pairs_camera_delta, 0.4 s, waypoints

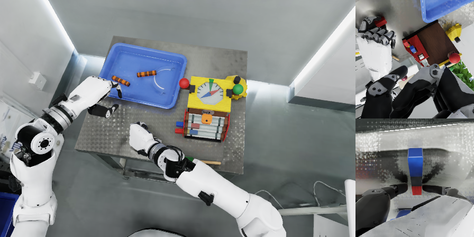R -108 64 839, 14 -13 98, -97 -22 10, 23, tips -5 114 211, -5 155 203, -15 117 145, -33 120 143, -51 125 142. L -176 -52 691, 79 27 54, 35 -93 -5, 20, tips 86 104 176, 87 155 180, 74 120 126, 90 120 117, 107 125 111. Camera 799, 0 -41 -91

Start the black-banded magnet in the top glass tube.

R: position x=+0 y=+0 z=+1 rotation rx=-0.1 ry=+0.1 rz=+0.0 grip=-23 thumb thumb_x=+0 thumb_y=+5 thumb_z=-2 index index_x=+0 index_y=-4 index_z=-2 | L: position x=+0 y=+0 z=+0 grip=+6 thumb thumb_x=+0 thumb_y=+1 thumb_z=+0 index index_x=+0 index_y=-1 index_z=+0
